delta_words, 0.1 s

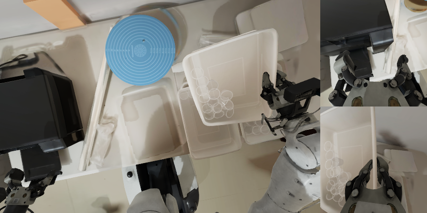R 346 448 89, -31 30 90, 92 -15 37, 7. L -458 514 -249, 2 60 80, 100 0 -3, 120. Camera 710, 0 100 -4, 100 0 0

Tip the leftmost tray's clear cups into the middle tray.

R up 8 away 2 tipaway 1 close 7
